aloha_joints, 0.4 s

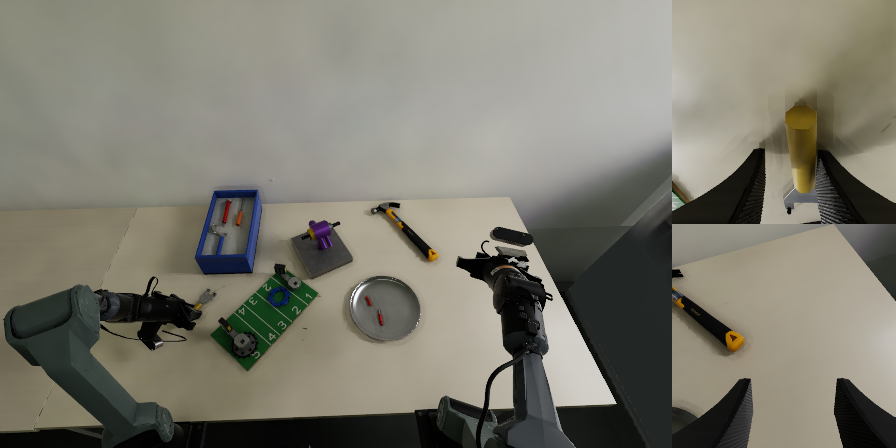R joints -20 60 -45 0 31 1, 288 -420 265, 71 -28 -65, -37 -93 -1, 47. L joints 24 111 -41 -67 28 -57, 320 336 16, 36 -33 -87, 63 77 -3, 28. Camera -111 -55 895, 64 -2 -77, -4 -100 0
[0.414, 1.930, -0.713, -1.171, 0.483, -0.989, 0.28, -0.352, 1.055, -0.781, -0.007, 0.533, 0.009, 0.47]

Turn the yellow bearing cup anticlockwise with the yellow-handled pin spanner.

[0.573, 1.988, -0.638, -1.542, 0.640, -0.468, 0.28, -0.352, 1.055, -0.781, -0.007, 0.533, 0.009, 0.47]
